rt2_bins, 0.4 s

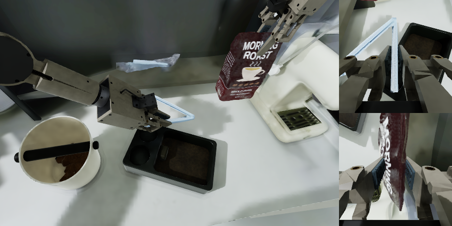R 585 -324 291, 15 6 -99, 99 -1 15, 29. L 492 -75 142, 12 -68 -72, -99 -4 -13, 11. Base. Head -12 54. Camera 262 -12 497, 57 -18 -80, -19 -98 8

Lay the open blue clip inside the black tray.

0 120 128 74 129 148 127 255 68 108 104 128 129 112 255 128 128 128 128 128
